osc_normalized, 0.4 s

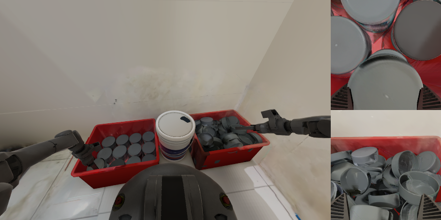R 540 -539 426, 65 16 -74, 19 -98 -5, 119. L 383 549 185, 0 1 -100, -72 -69 0, 114. Base. Camera 41 26 983, 78 0 -62, 0 -100 -1

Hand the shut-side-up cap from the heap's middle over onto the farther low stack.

[0.000, 0.000, 0.000, 0.000, 0.000, 0.000, -1.00, -0.044, 0.004, -0.241, -0.004, 0.005, 0.009, -0.82, 0.000, 0.000, 0.000]
